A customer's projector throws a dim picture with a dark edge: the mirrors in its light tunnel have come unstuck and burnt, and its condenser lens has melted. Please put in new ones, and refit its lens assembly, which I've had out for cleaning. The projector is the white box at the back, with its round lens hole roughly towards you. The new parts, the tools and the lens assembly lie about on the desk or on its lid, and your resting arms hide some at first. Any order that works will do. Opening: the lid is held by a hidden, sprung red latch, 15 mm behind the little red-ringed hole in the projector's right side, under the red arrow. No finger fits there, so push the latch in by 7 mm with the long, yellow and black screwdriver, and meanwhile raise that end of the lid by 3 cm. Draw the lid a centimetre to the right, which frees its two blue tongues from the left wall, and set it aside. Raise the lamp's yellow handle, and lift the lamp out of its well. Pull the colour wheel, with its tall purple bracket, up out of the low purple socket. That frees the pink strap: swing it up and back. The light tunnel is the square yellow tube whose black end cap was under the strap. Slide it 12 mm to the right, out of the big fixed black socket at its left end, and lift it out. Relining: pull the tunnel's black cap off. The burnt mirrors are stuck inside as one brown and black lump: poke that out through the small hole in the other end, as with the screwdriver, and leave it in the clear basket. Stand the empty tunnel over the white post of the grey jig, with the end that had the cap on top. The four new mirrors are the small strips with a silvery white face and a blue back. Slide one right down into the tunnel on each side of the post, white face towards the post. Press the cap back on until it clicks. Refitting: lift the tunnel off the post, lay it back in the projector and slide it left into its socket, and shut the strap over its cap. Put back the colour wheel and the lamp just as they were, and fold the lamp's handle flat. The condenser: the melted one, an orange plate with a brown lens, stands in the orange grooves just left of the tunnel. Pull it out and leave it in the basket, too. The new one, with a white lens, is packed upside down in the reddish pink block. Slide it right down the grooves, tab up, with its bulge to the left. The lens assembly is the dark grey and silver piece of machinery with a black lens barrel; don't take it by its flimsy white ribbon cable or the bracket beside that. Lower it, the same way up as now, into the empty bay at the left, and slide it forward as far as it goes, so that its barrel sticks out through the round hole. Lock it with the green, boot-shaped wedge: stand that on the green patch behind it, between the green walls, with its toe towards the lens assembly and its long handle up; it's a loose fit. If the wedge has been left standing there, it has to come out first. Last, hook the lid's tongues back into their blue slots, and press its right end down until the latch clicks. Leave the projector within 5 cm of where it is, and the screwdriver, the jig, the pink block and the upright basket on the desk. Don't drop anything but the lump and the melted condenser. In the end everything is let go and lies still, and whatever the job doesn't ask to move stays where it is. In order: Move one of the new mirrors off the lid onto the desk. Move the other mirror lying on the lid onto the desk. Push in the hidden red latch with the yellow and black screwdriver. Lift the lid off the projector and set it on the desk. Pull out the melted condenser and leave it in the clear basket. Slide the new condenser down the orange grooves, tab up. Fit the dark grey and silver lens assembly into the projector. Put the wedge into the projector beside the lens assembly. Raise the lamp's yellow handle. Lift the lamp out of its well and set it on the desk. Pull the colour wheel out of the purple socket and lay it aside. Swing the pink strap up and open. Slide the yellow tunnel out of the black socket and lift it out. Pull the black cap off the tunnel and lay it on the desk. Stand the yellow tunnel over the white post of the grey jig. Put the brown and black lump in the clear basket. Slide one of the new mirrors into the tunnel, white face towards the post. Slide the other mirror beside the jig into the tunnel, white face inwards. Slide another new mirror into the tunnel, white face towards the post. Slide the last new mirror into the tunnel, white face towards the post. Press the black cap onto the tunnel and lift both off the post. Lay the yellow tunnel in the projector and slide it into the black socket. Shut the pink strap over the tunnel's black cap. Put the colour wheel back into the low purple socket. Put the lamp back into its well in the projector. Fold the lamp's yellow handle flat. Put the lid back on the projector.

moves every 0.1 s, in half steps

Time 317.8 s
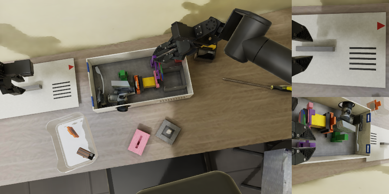C581 R508722321431571487483501598016e605644267 L384729295502600500516500401032e390624219

R500516498
R500516500
R502518500
R502518498
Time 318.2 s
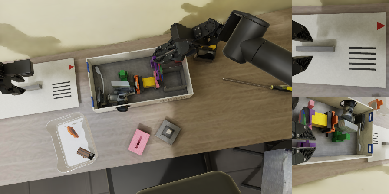C581 R507724322430571487483501598016e604645267 L384729295502600500516500401032e390624219

R502518498
R500518498
R498518496
R498516496
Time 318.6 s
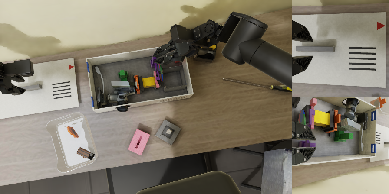C581 R508727322431571487483501599016e603646267 L384729295502600500516500401032e390624219

R498516496
R498510496
R498506496
R498502496
